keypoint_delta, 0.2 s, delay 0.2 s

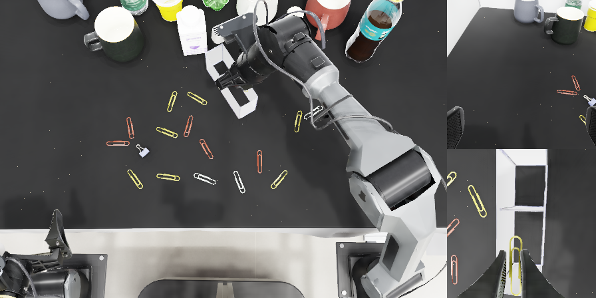R 33 784 335, -27 95 12, 83 18 52, 9. L -320 691 45, -9 51 86, 99 -3 12, 99. Camera 893, 0 97 24, 100 0 0

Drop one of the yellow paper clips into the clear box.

R500500500490498495509502507
